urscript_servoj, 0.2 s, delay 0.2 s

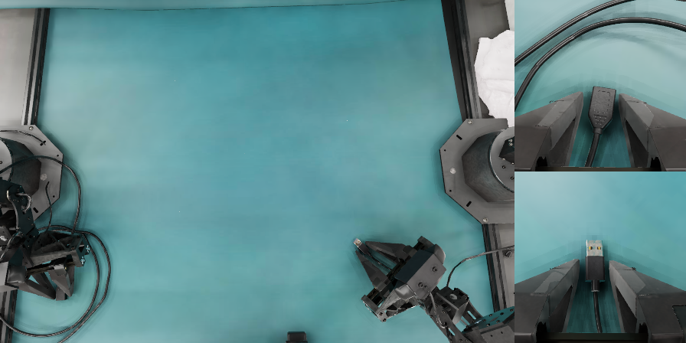R joints 60 20 40 127 -64 -32, -150 -211 14, 57 51 -64, 67 -74 0, 18. L joints -33 -3 82 55 -44 -12, -210 353 15, -76 -14 -64, -18 98 0, 21. Camera -128 -6 676, 20 0 -98, -2 -100 0
servoj([1.0551, 0.3481, 0.7061, 2.2147, -1.1200, -0.5583]) # right
rq_move(174) # right
servoj([-0.5706, -0.0447, 1.4311, 0.9636, -0.7604, -0.2076]) # left
rq_move(160) # left

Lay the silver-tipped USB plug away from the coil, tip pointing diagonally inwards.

servoj([1.0551, 0.3482, 0.7061, 2.2151, -1.1200, -0.5532]) # right
rq_move(112) # right
servoj([-0.5740, -0.0395, 1.4310, 0.9517, -0.7649, -0.1945]) # left
rq_move(111) # left
